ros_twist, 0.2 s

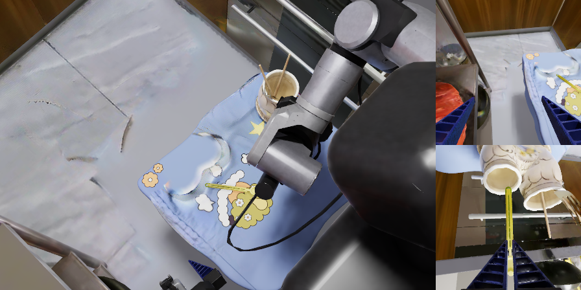R 275 -258 244, 20 -66 -72, 97 21 8, 9. L 232 223 206, 80 -11 -60, -12 -99 1, 103. Camera 126 197 1347, 20 -21 -96, -73 -69 0

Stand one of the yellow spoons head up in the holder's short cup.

right_twist: {linear: {x: -0.004, y: -0.032, z: -0.003}, angular: {x: -0.39, y: 0.11, z: 0.23}}
right_gripper: {position: 0.000}
left_twist: {linear: {x: 0.000, y: 0.000, z: 0.000}, angular: {x: 0.00, y: 0.00, z: 0.00}}
left_gripper: {position: 0.103}
